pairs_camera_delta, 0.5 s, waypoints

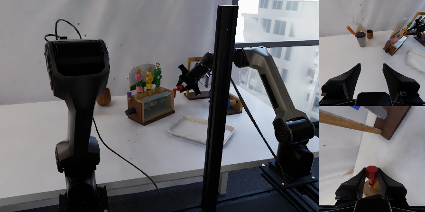R 106 -90 1307, -49 45 74, 49 85 -18, 30. L -247 -67 888, -1 29 96, 100 -1 2, 60. Camera 528, 0 -92 -40

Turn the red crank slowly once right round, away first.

R: position x=-9 y=-4 z=+7 rotation rx=+0.1 ry=+0.2 rz=+0.6 grip=-30 | L: position x=+0 y=+0 z=+0 rotation rx=+0.1 ry=+0.0 rz=-0.1 grip=+1
